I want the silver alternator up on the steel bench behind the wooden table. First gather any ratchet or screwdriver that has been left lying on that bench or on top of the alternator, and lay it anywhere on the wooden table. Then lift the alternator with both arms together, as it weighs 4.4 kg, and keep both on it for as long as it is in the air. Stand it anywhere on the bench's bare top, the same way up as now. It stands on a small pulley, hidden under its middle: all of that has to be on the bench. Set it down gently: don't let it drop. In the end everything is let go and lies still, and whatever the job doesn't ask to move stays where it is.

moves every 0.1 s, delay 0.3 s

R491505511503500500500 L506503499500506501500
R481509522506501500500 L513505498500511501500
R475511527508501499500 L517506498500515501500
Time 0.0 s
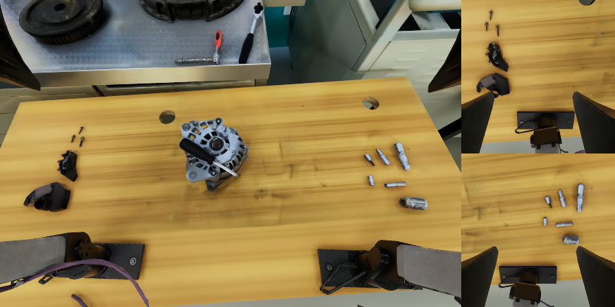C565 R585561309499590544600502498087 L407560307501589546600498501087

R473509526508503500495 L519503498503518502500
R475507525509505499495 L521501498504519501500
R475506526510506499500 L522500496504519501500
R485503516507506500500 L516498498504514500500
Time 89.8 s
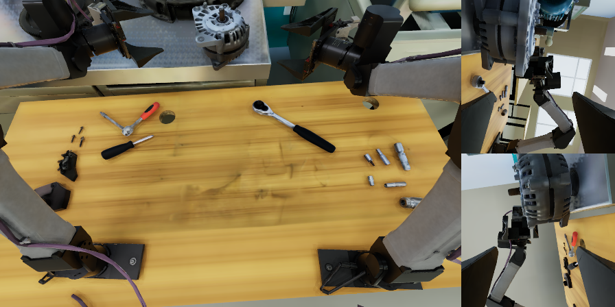C565 R528591369426516565508599485087 L449582370579512560505401513086

done
